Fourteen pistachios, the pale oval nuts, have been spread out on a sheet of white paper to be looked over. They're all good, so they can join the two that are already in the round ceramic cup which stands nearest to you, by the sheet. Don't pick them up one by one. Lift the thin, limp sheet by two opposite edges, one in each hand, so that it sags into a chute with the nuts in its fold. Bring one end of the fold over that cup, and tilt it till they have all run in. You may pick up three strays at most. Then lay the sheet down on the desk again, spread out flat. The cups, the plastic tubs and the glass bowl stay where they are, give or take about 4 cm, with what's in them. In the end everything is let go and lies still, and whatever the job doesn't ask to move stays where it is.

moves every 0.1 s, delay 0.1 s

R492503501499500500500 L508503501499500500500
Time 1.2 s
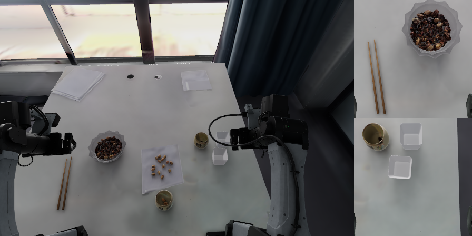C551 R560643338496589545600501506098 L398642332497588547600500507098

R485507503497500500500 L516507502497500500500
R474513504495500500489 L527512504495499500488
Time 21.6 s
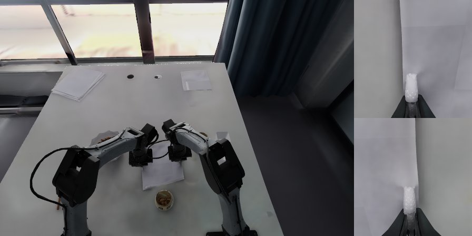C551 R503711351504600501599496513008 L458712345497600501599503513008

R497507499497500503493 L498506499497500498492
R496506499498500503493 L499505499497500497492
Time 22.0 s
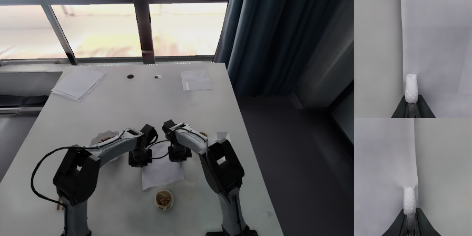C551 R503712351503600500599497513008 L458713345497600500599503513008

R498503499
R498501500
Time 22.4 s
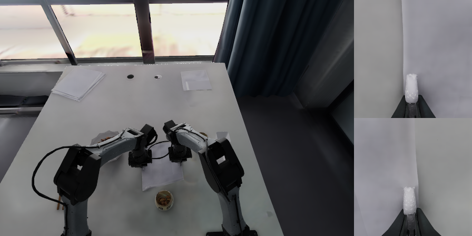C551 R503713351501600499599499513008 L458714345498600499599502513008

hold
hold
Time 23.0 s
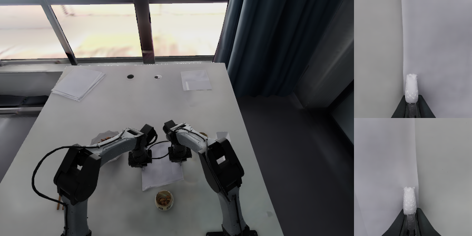C551 R503713351501600499599499513011 L458714345498600499599502513010

R500500500500500500514 L501499501501500500515
L501499502
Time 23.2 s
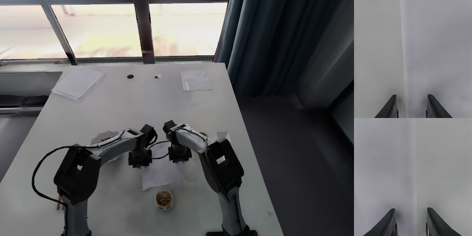C551 R503714351501600498599499513027 L458714345498600498599502513027

hold
hold
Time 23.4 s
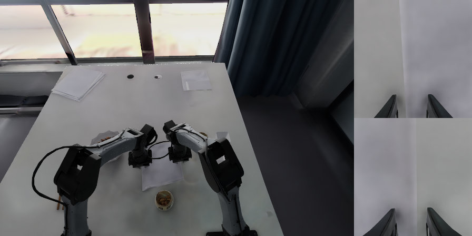C551 R503714351501600498599499513028 L458714345498600498599502513027

R500493500 L500494500
R500488500 L501488500
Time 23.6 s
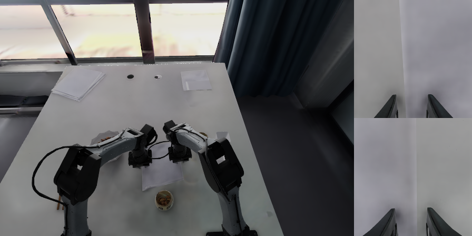C551 R503714351501600498599499513028 L458714345498600498599502513027

R499474501 L501474502
R498459503 L503459504503500498500
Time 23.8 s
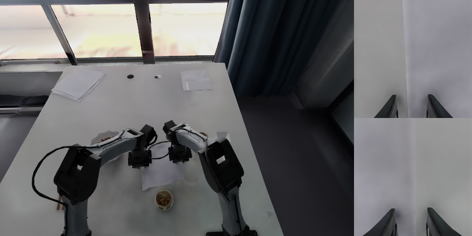C551 R503713350502600497599498513028 L457713344497600496599503513027

R498442506505501502500 L504442508506500497500
R500431506507501503500 L502430508509500496500
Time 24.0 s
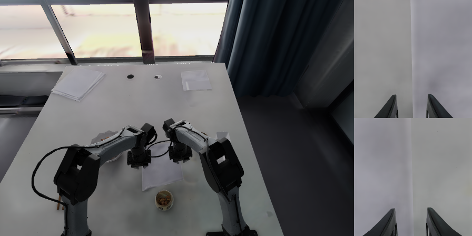C551 R504709349504600494599497513028 L456710343495600493599506513027

R508424504510501504500 L496423504512501496500
R514423502513502505500 L489424500513502496500
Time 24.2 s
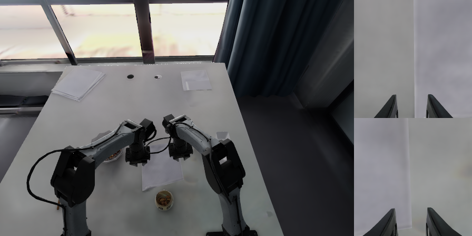C551 R504700349504600494599497513028 L456700342496600494599505513027

R530434496513502504500 L475435491514502497500
R541444491514502503500 L465445485515503498500
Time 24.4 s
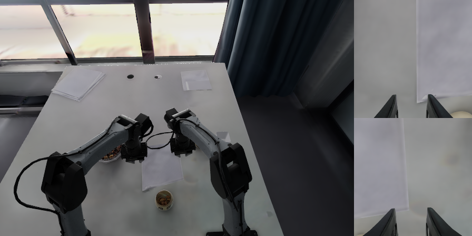C551 R506690349501600499599499511028 L455690341498600498599502512027

R546461486511501501500 L460462479513503501500
R542476484508500499500 L462478477509503503500
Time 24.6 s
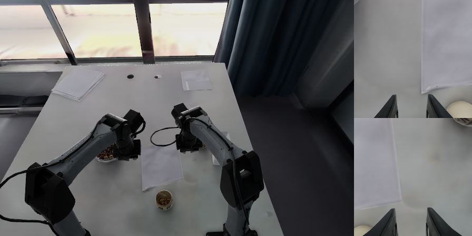C551 R513681348498600506600502509028 L450681339501600506599498512027

R534486485505499498500 L467490480506503503500
R528491488505499498500 L472494483504502503500
